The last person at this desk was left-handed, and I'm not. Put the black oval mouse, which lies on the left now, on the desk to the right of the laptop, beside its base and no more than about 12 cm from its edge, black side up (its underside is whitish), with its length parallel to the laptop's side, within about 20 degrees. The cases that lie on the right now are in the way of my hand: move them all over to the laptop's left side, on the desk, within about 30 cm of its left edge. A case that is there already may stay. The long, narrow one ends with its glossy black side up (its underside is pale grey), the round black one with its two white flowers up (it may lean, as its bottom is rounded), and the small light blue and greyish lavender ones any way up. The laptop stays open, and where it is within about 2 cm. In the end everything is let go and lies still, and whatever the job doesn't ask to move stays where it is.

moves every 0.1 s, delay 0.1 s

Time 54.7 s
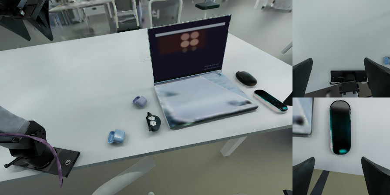C545 R616589325480575563596502529080 L411534360509590544598501479087

R499492505505499500500
R499493504504499500500
R499494502
R500494502
R500495501
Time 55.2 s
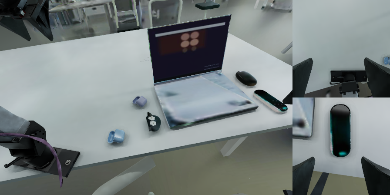C545 R615588326479573565596501530080 L411534360509590544598501479087

R501497501
hold
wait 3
R499506506
R498512511
R495526515
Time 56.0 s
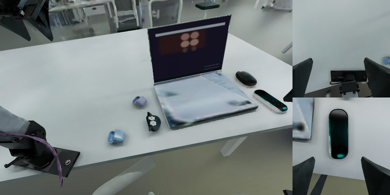C545 R616586329480570569595498530080 L411534360509590544598501479087

R492538516494501502500
R490541516493501502500
R491538515494502502500
R492532511494503502500
R493528506494503502500
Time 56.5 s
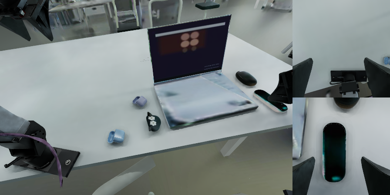C545 R615596338479569569595497532080 L411534360509590544598501479087

R494521503495503502500
R495516501495503501500
R496512498495502501500
R497511498496502501500
R497509498496502501500
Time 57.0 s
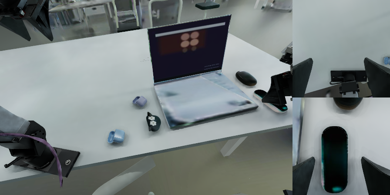C545 R614600340479570568595499531080 L411534360509590544598501479087

R497509498496502501500
R497510497496502501500
R498507498497501501500
R499504499
R499502499
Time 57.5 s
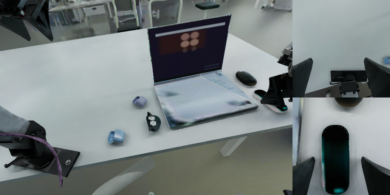C545 R613602339479572567596500530080 L411534360509590544598501479087

hold
hold
hold
hold
R500500500500500500460
R500500500500500500460
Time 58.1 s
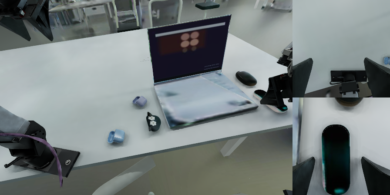C545 R613603339479572566596500529071 L411534360509590544598501479087

R500500500500500500460
R500500500500500500460
R500500500500500500460
R500500500500500500460
hold
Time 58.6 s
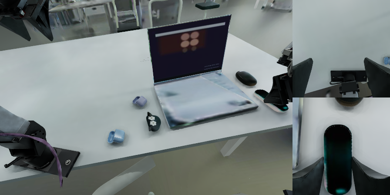C545 R613603339479572566596500529046 L411534360509590544598501479087

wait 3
R500490500
R500480500
R500460502
R501441507504500499490
R496432515508499498490
R490433518511498497490
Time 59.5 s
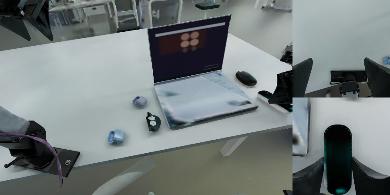C545 R612596335478577560596505529046 L411534360509590544598501479087

R468447512508495498490
R452458507506494499490
R435461505505493499490
R428461504505493499490
R423462504506494500490
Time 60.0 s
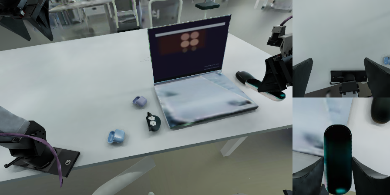C545 R592583336471577557591502542046 L411534360509590544598501479087

R423464505506495500490
R423470504505496501490
R423478505503496501490
R423486503502496501490
R422487504503495501490
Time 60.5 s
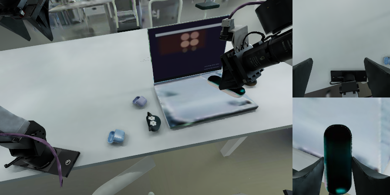C545 R555575334462576553581501558046 L411534360509590544598501479087

R421489504503495501490
R419490504503494501490
R419495504503494502490
R418498503504494502490
R418502503504493503490
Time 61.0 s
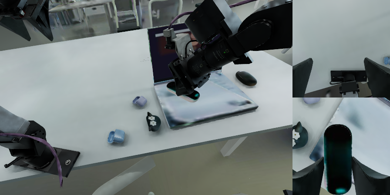C545 R519576333455576547572500570046 L411534360509590544598501479087

R416504503504493503490
R416507503503492503490
R416510503503492503490
R420517503503492503490
R425522503503492504490
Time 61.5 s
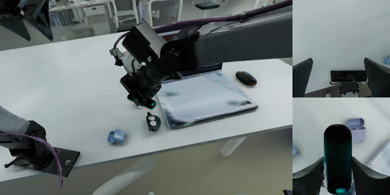C545 R483585331448575540561500579046 L411534360509590544598501479087

R442526504502494503490
R457527505502496503490
R474521506502498503490
R485514507502499503490
R489506507503499504490
